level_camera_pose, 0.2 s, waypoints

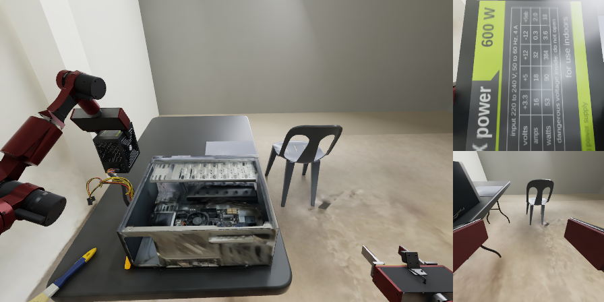R 417 533 339, -1 35 94, 100 1 1, 92. L -433 398 743, -1 86 51, 100 0 3, 89. Base. Camera 643, 0 53 85, 100 0 0
R604633335499535594600501501092 L392600436499586551600500503089 B500500500

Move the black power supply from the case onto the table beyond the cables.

L392621436499586551600500503048
